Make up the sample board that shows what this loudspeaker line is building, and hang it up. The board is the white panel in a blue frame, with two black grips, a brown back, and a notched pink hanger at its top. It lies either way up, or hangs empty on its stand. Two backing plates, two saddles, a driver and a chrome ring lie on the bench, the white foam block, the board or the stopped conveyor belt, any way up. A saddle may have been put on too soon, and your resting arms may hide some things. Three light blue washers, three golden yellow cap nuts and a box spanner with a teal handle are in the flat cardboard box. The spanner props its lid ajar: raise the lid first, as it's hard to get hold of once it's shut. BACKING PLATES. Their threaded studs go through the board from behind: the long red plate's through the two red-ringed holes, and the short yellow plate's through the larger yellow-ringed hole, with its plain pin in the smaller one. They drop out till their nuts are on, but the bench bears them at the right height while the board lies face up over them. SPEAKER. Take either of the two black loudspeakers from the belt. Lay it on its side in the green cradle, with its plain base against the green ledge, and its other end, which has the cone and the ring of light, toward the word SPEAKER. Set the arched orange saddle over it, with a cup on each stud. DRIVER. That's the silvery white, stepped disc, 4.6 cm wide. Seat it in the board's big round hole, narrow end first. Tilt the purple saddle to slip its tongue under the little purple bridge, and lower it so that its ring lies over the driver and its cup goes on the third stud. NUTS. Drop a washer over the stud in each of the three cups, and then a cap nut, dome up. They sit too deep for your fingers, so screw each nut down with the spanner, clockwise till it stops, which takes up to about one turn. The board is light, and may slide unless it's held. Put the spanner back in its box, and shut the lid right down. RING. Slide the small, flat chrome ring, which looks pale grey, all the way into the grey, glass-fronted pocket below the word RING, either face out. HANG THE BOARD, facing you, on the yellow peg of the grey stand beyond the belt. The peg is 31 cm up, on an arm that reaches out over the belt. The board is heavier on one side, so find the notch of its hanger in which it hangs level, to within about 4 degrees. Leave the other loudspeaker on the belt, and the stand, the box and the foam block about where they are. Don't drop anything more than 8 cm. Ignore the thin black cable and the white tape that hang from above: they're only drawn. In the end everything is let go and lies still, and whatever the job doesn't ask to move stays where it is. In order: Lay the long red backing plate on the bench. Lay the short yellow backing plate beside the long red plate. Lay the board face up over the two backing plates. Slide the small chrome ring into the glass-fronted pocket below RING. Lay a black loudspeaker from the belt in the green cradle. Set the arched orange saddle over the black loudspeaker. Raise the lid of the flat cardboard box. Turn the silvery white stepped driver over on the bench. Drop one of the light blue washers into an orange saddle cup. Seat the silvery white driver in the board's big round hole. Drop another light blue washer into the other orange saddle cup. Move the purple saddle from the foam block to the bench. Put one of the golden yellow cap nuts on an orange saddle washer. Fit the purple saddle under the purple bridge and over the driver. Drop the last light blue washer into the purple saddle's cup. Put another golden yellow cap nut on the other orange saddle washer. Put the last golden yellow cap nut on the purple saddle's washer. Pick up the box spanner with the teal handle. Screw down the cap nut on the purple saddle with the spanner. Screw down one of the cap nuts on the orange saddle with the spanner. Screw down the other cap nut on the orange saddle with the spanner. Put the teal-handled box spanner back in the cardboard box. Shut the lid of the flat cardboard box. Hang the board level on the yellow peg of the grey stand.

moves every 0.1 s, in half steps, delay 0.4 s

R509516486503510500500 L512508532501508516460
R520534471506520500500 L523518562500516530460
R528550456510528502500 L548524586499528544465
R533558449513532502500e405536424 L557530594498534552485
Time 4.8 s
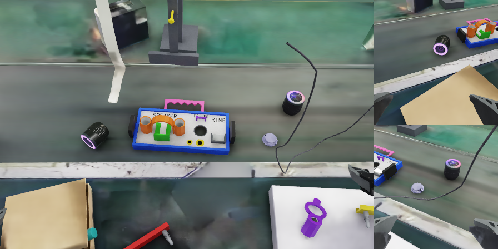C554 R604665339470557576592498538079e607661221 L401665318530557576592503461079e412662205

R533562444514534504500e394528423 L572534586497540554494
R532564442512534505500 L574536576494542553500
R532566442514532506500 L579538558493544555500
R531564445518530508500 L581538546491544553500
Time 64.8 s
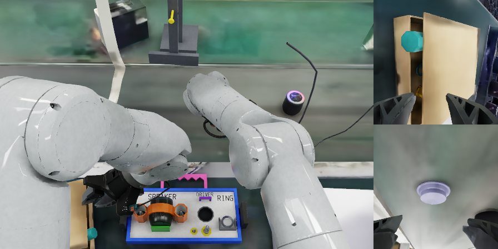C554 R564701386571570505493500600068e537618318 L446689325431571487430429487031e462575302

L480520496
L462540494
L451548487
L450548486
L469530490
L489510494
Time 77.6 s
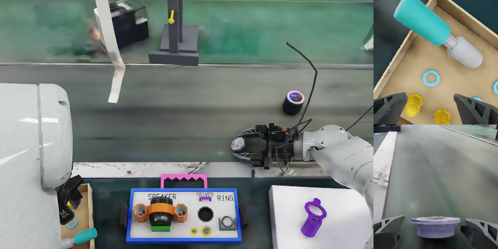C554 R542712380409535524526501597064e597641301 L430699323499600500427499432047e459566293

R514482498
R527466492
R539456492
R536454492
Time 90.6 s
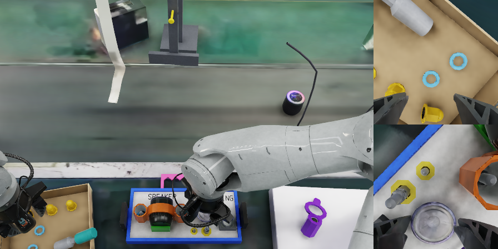C554 R517708327500600500430500571054e581602310 L410700318499600500430499428046e419566278

R500478500
R500456500
R498442504
R498440504
R498462504
R500486506e507500496
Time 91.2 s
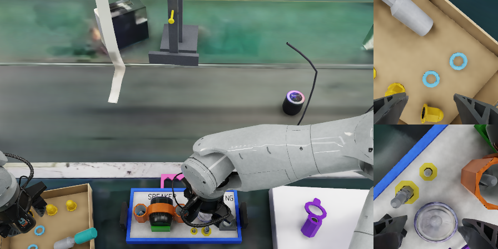C554 R517706326501600499430501571058e581601310 L410700318499600500430499428046e419566278

Re506506500
hold
hold
hold
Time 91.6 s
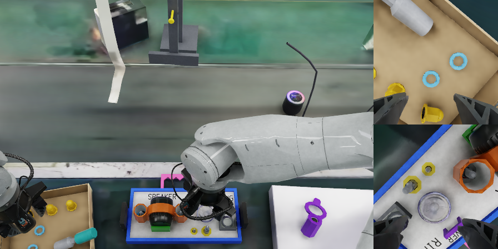C554 R517697327500600500430501571058e583596307 L410700318499600500430499428046e419566278

L500532500
L503564500
L504572496
L503562497e467546532
L500534500e477528513
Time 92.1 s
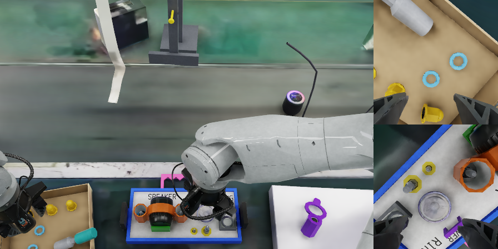C554 R517697327500600499430501571058e583597307 L410701319499600500430500428046e419567278

L501512501
hold
hold
L500500500500502500460
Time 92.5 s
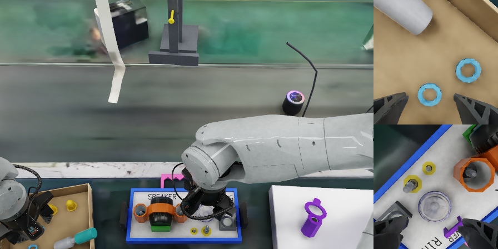C554 R517697327500600499430501571058e583597307 L411713318499600500431499428046e414574285

L500500500500502500460
L500500500500502500468
L500498500500500500477
L500498500500500500477
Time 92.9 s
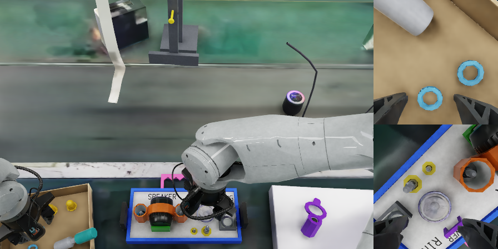C554 R517697327500600499430501571058e583597307 L411713318500600500430499428040e413575285

L500500500500500500477
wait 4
R531492505500508500500 L500462500
R565484509500516500500 L500426500
R595478517501522499500 L528408507
R609476518500526500500 L555408507
R614474519500528500500e591518427 L589426509e537458454
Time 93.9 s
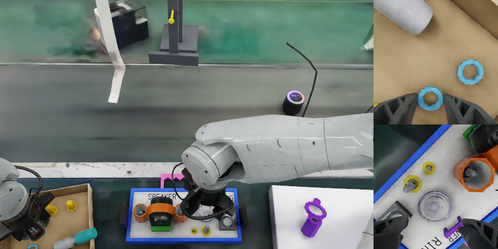C554 R518697327500600499430501572058e585597306 L411712318500600499430499429024e414574284

R614474519501528501500e585528424 L606444510e530472468
R608474516501528501500 L620464508
R611474516501528501500 L620474508
R611472519501528501500 L621484507
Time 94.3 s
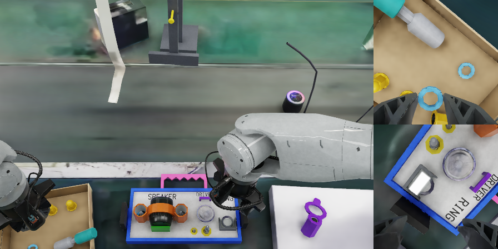C554 R536693330501600499442501582058e598597296 L418696319499600499431499428024e421564276

R612472521501530501500 L621488507500506500490e527500524
R612472521501528501500 L620490505500506500490e521506530
R612474521500528500500 L626490506
R600476518500526500500 L624492510
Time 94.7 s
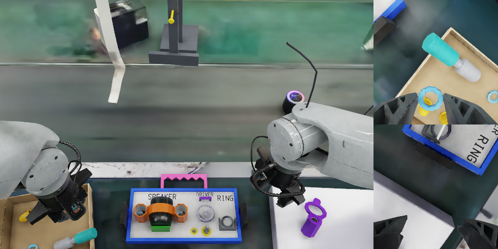C554 R559688333500600499458501591058e612601281 L441688321500600500431500427024e429560274

R588478518503522500500 L623496511
R549488510503514500500 L621504510e547520552
R517496504 L621512510e546528558
L616528504
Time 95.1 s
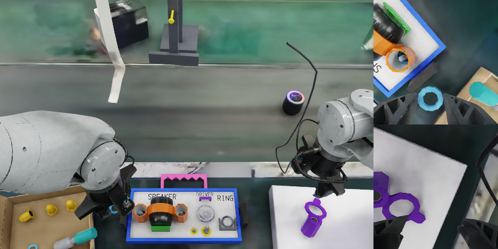C554 R581683336500600499476501597058e619606270 L465686322500600500430500428024e436560280

L606540505
L564550502
Re496480501 L528554502
Re496480501 L504536499e504526529
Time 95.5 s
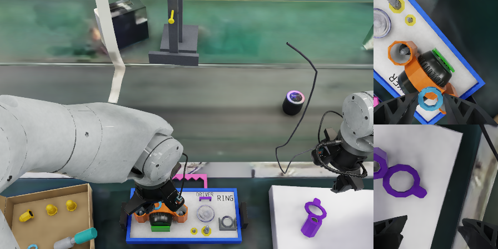C554 R589681338500600500484500599058e620608267 L489688324500600500430500429024e447564289

R504496502 L500514500e495514515
hold
hold
hold
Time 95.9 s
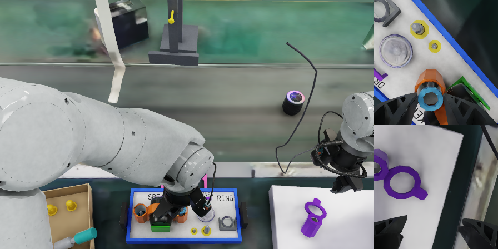C554 R589681337500600500484500599058e620607266 L500696325500600500429500429024e457570297

hold
hold
hold
hold
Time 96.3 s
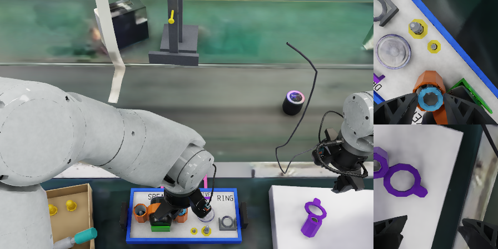C554 R590681337500600500484500599058e620606266 L500698325500600500429500429024e456571299

L501500501
L503500500
hold
hold
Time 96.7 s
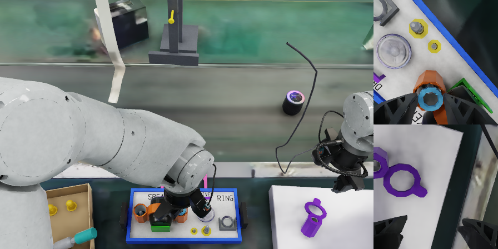C554 R590681338500600500484500599058e620606266 L500698325500600500429500429024e456571299

hold
hold
L500500500500502500514
L500500500500502500511
L500500500500502500509
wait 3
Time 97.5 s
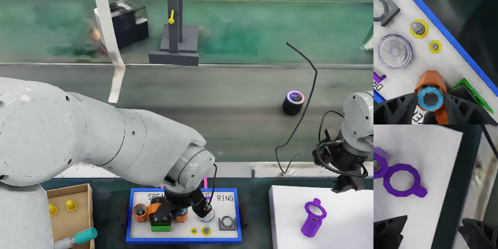C554 R590681338500600500484500599058e620606266 L500698325500600500429500429030e456571299

L500476500
L500454500
L503442503
L501444501
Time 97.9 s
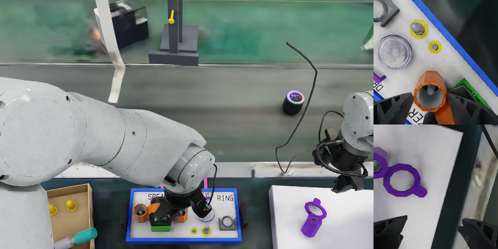C554 R590681338500600500484500599058e620606266 L500698325500600500429500430034e456571299

L503466500
L503486500
hold
Le491504505
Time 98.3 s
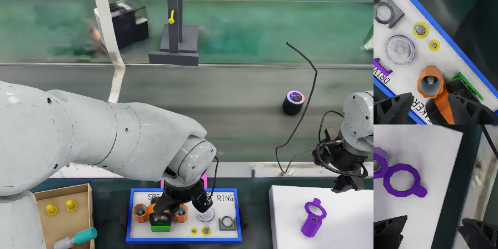C554 R590681338500600500484500599058e620606266 L500689325499600500429499430034e454568295

Le493504507
hold
hold
hold
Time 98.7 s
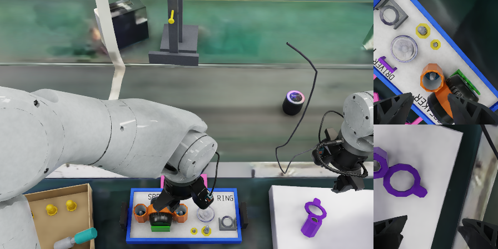C554 R590681338500600500484500599058e620606266 L500686325500600500429500430034e453566293

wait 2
R492484491499496490500 L467506505500504500507
R486468481501492480500 L434510508500506500507
R479466473503488470500 L405514510499508501500
R476472470503488468500 L393514512499510501500
R474486465501486465500e465428523 L386516513500510500500e414510488
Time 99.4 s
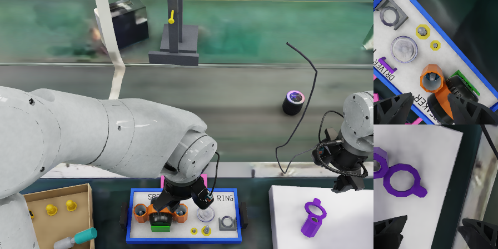C554 R590680337501600500484500599058e620605267 L500686325500600500428500431036e450566293

R475496466501486465500e451418533 L386516513500510500500e410516486
R479502465498486462500 L389516508497510500500
R477506465496488463500 L389516511497510500500
R475510463496488463500 L387516512499510499500
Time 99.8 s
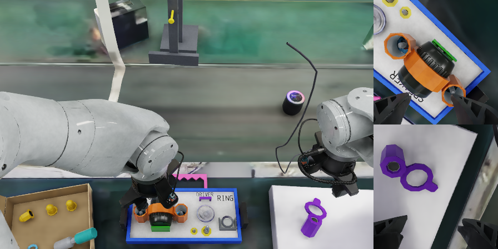C554 R585675332521598502477503597058e616598269 L481689328499600500422500437041e440566291

R475510463496488463500e407440564 L386514513500510500500e424524472
R475514463495486464500e390444569 L386514516500508500500e422530470
R479516468495488461500 L389514516501508499500
R477528465494488463500 L399512515501508499500
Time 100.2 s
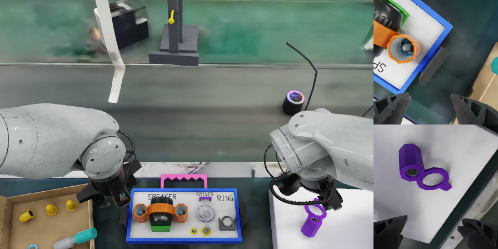C554 R581675326545589504472510595058e605584278 L459692330499600499416499445041e424569287

R474538462492488464500 L411510512500506500500
R477548465490490468500e279482550 L450506510
R488546481496490466500 L483500505e483512493
R495526494500494479500 Le489508497
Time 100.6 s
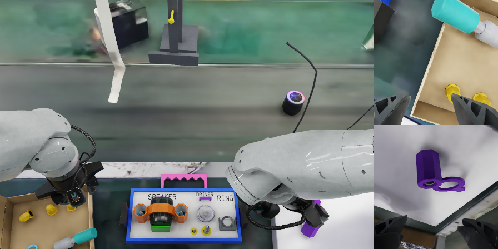C554 R576678319566575507469519593058e583576291 L437695333499600500412499453041e411574282

R499508499498496491500
L498498504
hold
hold
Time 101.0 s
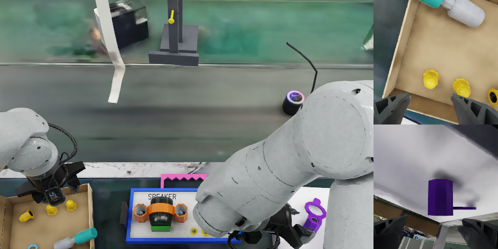C554 R572687313579561508469529590058e550575301 L428697334499600499411499454041e407577280

hold
hold
R517528501
R534556502
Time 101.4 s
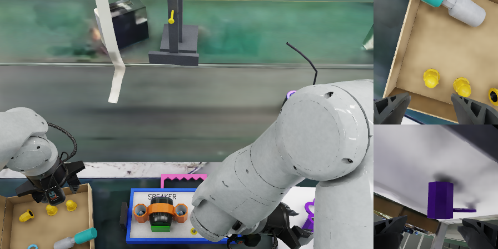C554 R572687313580559508469530590058e545577302 L428696334499600500411499454041e406577279

R538562498e483546532
R533554498e483542526
R518530500
R507510496
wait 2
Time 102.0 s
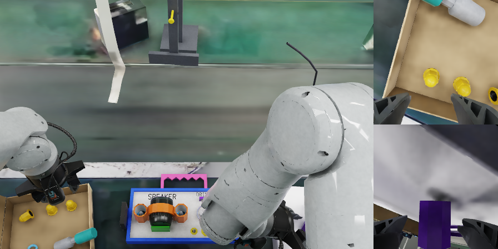C554 R577697314580559508468530590058e544582306 L428696334499600500411499454041e406577279

R500500500500500500460
R500500500500500500460
R500500500500500500460
R500500500500500500468
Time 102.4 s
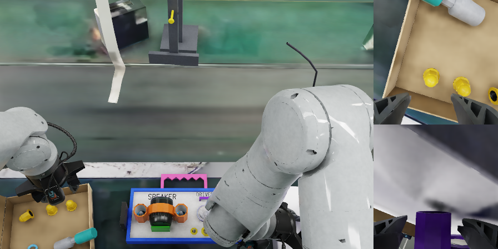C554 R579699314580559508469530590058e543585308 L428696334499600500411499454041e406577279

R500500500500500500468
R500500500500500500468
hold
hold
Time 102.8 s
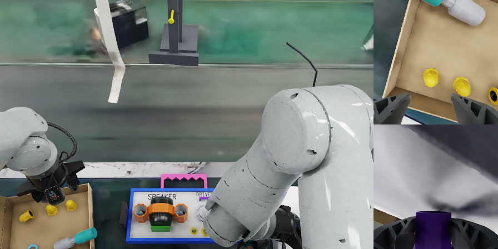C554 R579699314580559508469530590033e543584307 L428696334499600500411499454041e406577279

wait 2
R500466500
R500432500
R489436521515502514490
R477460537527506527490e533430441
R472484541531508534490e545448452
R473492545531508534490
R474500540528510537490
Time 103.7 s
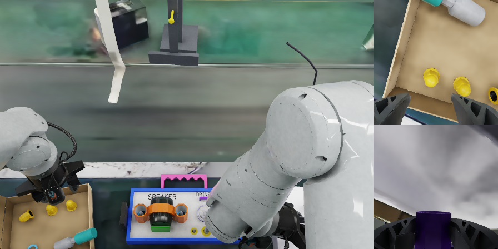C554 R578692314579560508469529590033e544578303 L428696334499600500411499454041e406577279

R471500539528512537490e565482471
R470500538526512538490e553484469
R474498542526512538490
R474500540523512538490
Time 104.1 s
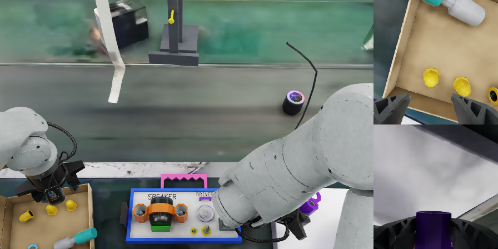C554 R573689322564575518470503595033e554568294 L428696334499600500411499454041e406577279

R471502539522512539490e554500476
R471504539522514539490e547502477
R476500540521514538490
R472502538518514541490
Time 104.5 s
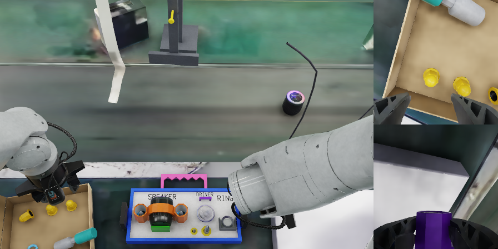C554 R566689331543585529480477595033e568566289 L428696334499600500411499454041e406577279

R472500541519514542490
R474500542519514542490
R474502540515514543490
R474504540512514543490
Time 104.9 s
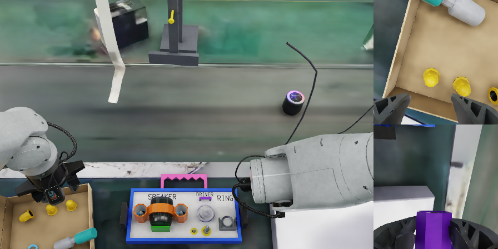C554 R560690339521589540498460592033e580568285 L428696334499600500411499454041e406577279

R474504540513514542490e570558488
R474506540512512543490e569564490
R470506538510512547490
R474504540509512546490
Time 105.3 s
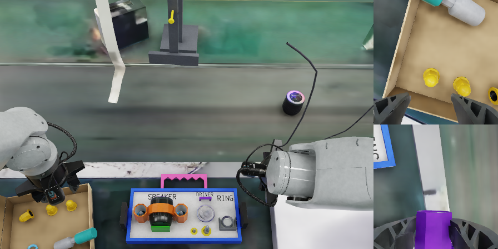C554 R553690348497587550520452585033e593575282 L428696334499600500411499454041e406577279

R474506540507510544490
R472506541507510544490
R474506540506508546490e532568503
R475506538505508544490e528568504
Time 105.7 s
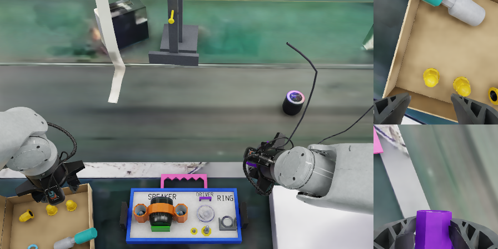C554 R547690356475578558542455579033e605586280 L428696334499600500411499454041e406577279

R475508538503508546490
R472508538502506547490
R475510538502504544490
R475510538502502544490
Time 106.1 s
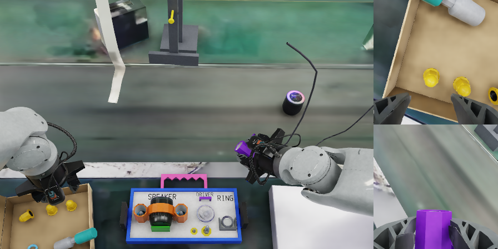C554 R541690365456562564559467573033e611598281 L428696334499600500411499454041e406577279

R471512537500502545490e491562532
R477514534501502540490e491562529
R479512527499500535490
R488510513498498518490
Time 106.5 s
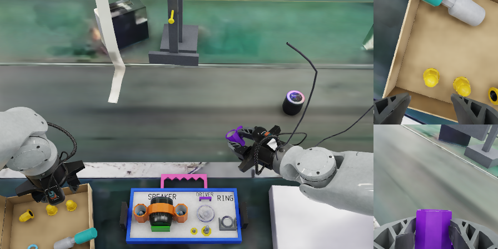C554 R535689374440542568570487570033e612608285 L428696334499600500411499454041e406577279

R496510504
hold
hold
hold
